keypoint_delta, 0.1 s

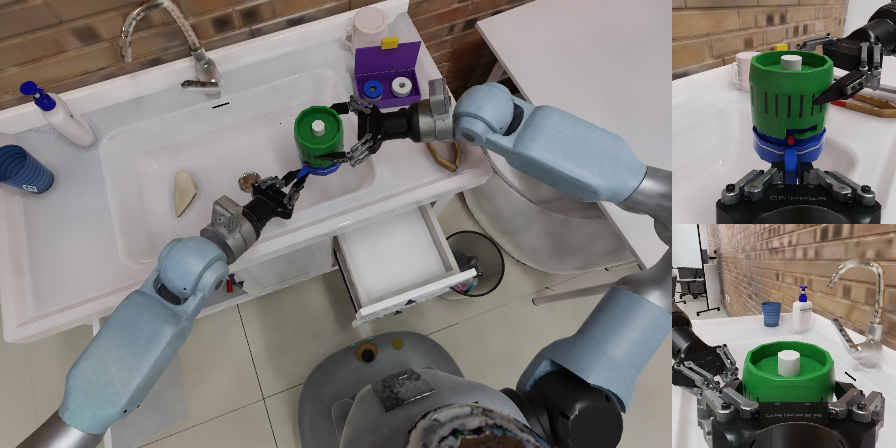R -34 634 377, -96 27 2, 2 0 100, 93. L -65 700 328, 52 43 74, 82 0 -57, 14. Camera 1339, 0 95 30, 100 0 0

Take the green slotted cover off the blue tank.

R499489500501498522499497476 L500500500489500508512500492
